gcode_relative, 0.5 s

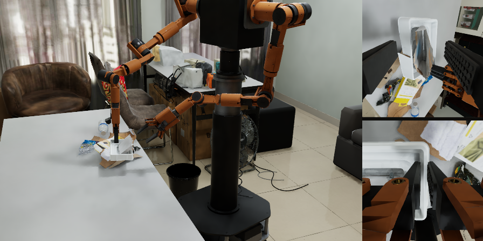R 548 -224 139, -2 -11 -99, -46 -88 10, 8. L 484 -64 191, 67 -43 -61, 58 -20 79, 57. Base. Camera 1367 1445 910, -56 -76 -34, -81 59 0

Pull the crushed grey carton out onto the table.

T1 G91 G1 X0.0 Y0.0 Z0.0 A0.0 B0.0 C0.0 S0.0
T2 G91 G1 X16.4 Y-10.9 Z-17.9 A-0.3 B-0.2 C0.1 S56.5
